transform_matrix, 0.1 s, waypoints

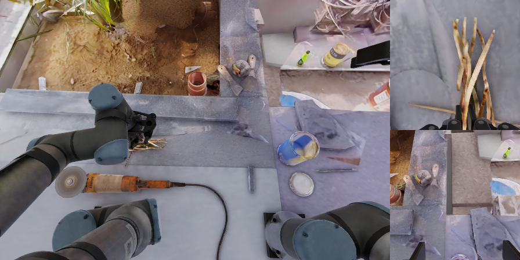R 374 -363 432, 48 2 -88, 0 -100 -2, 88. L 322 240 50, 0 0 -100, -99 10 0, 10. Camera 76 2 767, 37 3 -93, 4 -100 -1
right matrix: 0.876 0.004 0.482 0.374 -0.005 -1.000 0.018 -0.363 0.482 -0.018 -0.876 0.432; gripper: 0.088
left matrix: -0.101 -0.995 0.004 0.322 -0.995 0.101 0.001 0.240 -0.002 -0.004 -1.000 0.050; gripper: 0.010

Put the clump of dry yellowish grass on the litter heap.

left matrix: -0.101 -0.995 0.000 0.322 -0.995 0.101 0.000 0.239 0.000 0.000 -1.000 0.037; gripper: 0.000
